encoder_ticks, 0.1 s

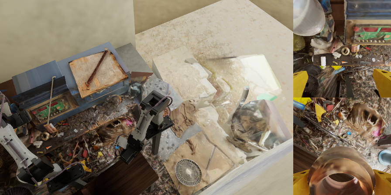R joints 112 90 37 -34 29 74, -15 -70 36, 43 23 -87, 60 -80 8, 78. L joints 14 76 98 -84 5 11, 273 363 348, 49 3 -87, 4 -100 -1, 94. Camera -398 6 1256, 44 -26 -86, -50 -86 0
3328,3075,2464,1667,2383,2887,78,2206,2916,3167,1098,2109,2174,94

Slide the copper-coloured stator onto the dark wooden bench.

3363,3132,2505,1663,2240,2900,36,2206,2916,3167,1098,2109,2174,94
